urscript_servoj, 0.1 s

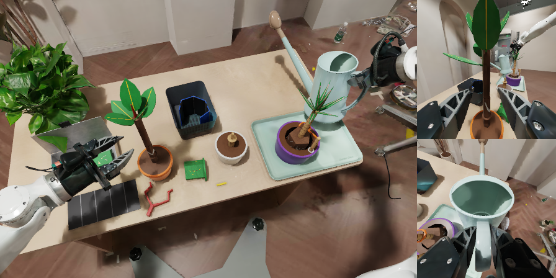R joints 37 -40 -91 -52 106 10 47, 535 -536 236, 54 18 -82, 40 -92 6, 18. L joints 41 -15 -11 -99 -71 -23 -33, 448 149 237, 49 -87 -9, -87 -49 0, 46. Camera 104 0 817, 48 -10 -87, -20 -98 0
servoj([0.6517, -0.6974, -1.5945, -0.9025, 1.8549, 0.1711, 0.8117]) # right
rq_move(199) # right
servoj([0.7100, -0.2534, -0.1948, -1.7334, -1.2409, -0.3983, -0.5792]) # left
rq_move(113) # left

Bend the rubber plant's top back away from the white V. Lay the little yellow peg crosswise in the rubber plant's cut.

servoj([0.5605, -0.7392, -1.5242, -0.8450, 1.9218, 0.1952, 0.7753]) # right
rq_move(255) # right
rq_move(118) # left
